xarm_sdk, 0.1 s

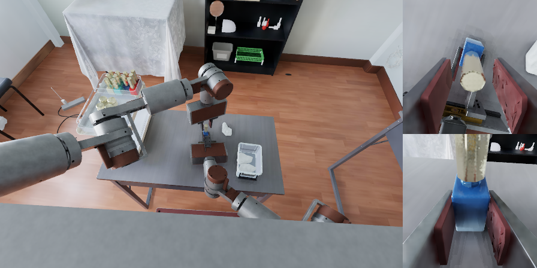R 539 8 20, 94 12 -30, 13 -99 -1, 22. L 550 9 84, 0 0 -100, 42 -91 0, 33. Base. Head 3 58. Camera 61 2 790, 53 3 -85, 6 -100 0
right.set_servo_cartesian([539.5, 7.7, 19.7, -178.9, -72.2, 6.3])
right.set_gripper_position(218)
left.set_servo_cartesian([549.5, 8.8, 83.6, 179.9, -0.2, 24.7])
left.set_gripper_position(331)
base.move(0.0, 0.0, 0.0)
head.move(3.0, 58.0)

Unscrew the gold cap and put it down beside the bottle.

right.set_servo_cartesian([539.5, 7.6, 19.7, -179.1, -72.2, 6.5])
right.set_gripper_position(0)
left.set_servo_cartesian([549.1, 3.7, 86.3, 179.2, -1.4, 23.5])
left.set_gripper_position(337)
base.move(0.0, 0.1, 0.0)
head.move(2.9, 57.9)
